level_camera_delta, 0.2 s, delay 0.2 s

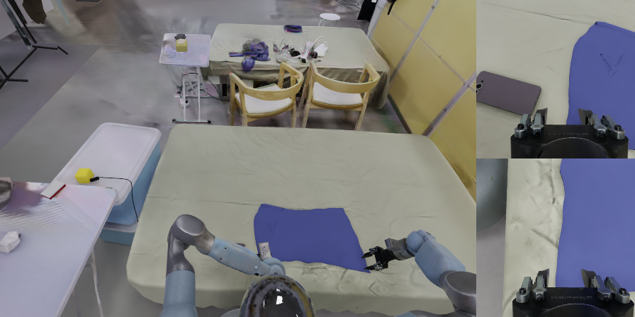R 617 1197 414, -37 93 6, 11 -2 99, 49. L 111 1196 465, -10 82 56, 98 -1 19, 49. Camera 1269, 1 74 67, 100 -2 0

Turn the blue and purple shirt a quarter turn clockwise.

R507508500497494496499 L516510499500500501499
